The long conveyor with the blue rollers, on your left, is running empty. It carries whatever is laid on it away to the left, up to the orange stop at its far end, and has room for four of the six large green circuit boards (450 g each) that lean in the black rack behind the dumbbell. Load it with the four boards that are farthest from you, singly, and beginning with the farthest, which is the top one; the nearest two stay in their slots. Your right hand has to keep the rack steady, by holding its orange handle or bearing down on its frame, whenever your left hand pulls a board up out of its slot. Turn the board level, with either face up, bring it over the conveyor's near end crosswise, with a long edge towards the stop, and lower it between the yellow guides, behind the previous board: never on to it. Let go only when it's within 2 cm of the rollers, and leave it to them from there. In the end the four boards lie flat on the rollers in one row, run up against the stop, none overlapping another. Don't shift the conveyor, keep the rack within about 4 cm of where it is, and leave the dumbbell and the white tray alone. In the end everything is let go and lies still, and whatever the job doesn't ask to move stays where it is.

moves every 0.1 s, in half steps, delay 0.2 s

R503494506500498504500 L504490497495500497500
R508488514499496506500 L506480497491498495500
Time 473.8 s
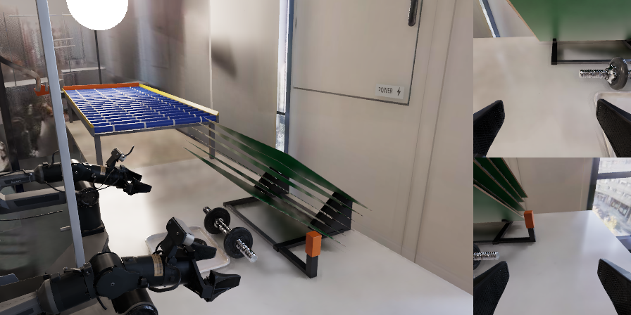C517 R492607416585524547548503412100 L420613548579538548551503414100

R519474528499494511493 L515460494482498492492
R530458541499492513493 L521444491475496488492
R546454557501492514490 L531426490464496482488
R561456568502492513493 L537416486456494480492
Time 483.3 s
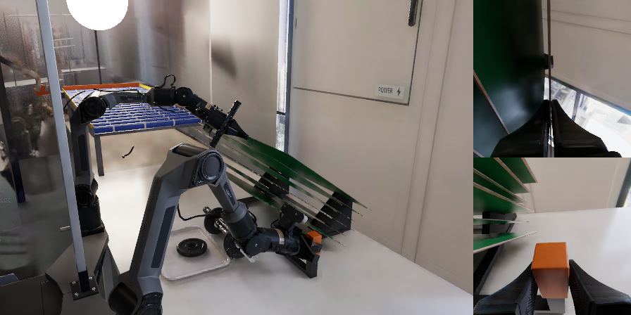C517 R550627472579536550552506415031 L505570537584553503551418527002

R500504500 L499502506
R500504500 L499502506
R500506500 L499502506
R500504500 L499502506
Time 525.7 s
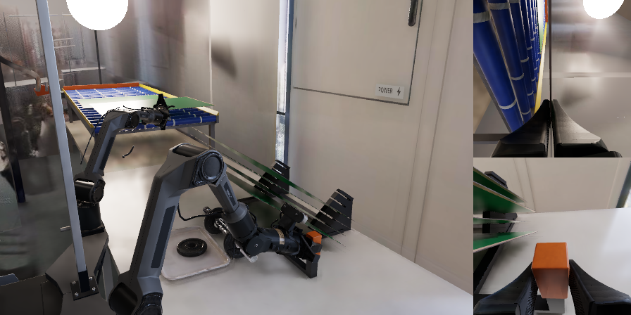C517 R550627472578536551552506415031 L410573689487500599499400500002

R500504500 L498492499
R500504500
R500504500
R500504500
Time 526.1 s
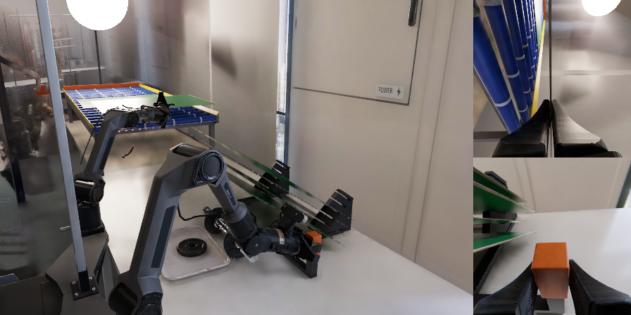C517 R550627472578536551552506415031 L410571689488499599500400499002

R500504500
R500504500
R500504500
R500504500
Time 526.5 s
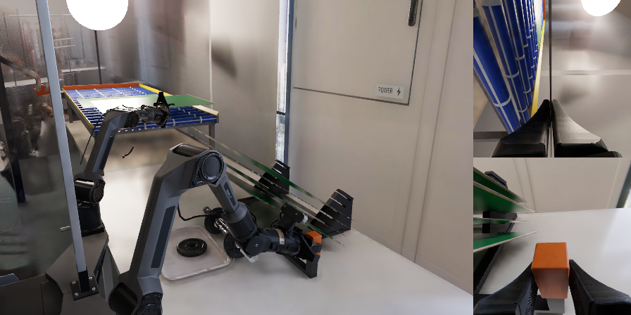C517 R550627472578536551552506415031 L410571689488499599500400499002

R500504500
R500504500
R500504500
R500504500
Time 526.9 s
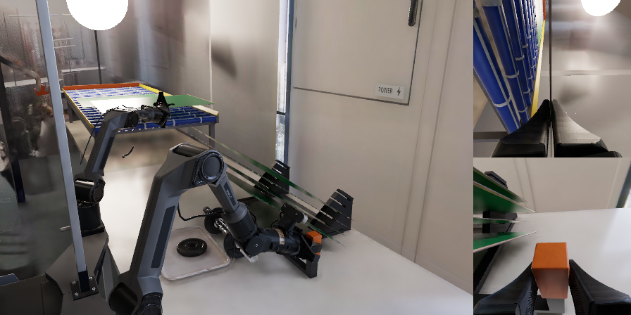C517 R550627472578536551552506415031 L410571689488499599500400499002

R500504500
R500504500
R500504500
R500504500
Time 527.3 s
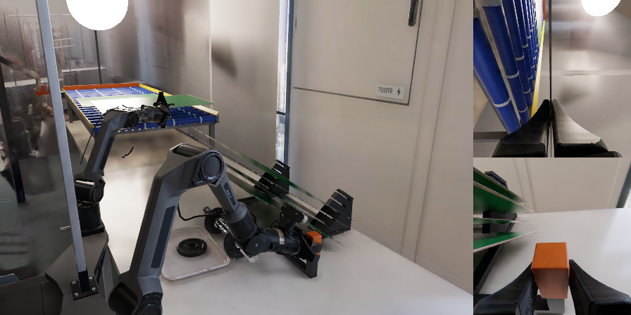C517 R550627472578536551552506415031 L410571689488499599500400499002

R500504500
R500504500
R500504500
R500504500
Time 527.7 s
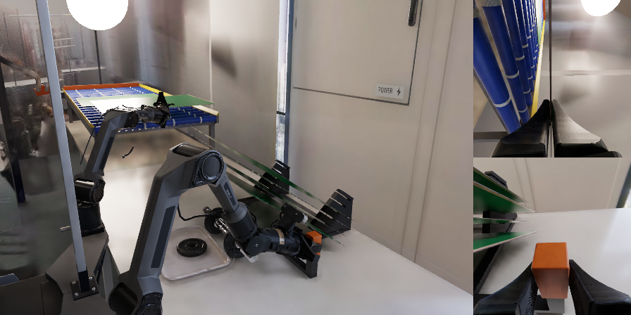C517 R550627472578536551552506415031 L410571689488499599500400499002

R500504500
R500504500
R500504500
R500504500
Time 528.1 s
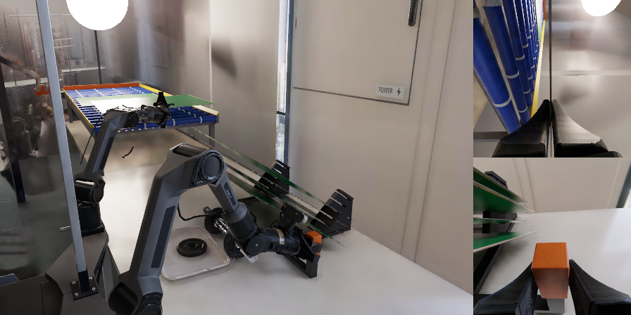C517 R550627472578536551552506415031 L410571689488499599500400499002

R500504500
R500504500
R500504500 L496510507
R500504500 L492518514
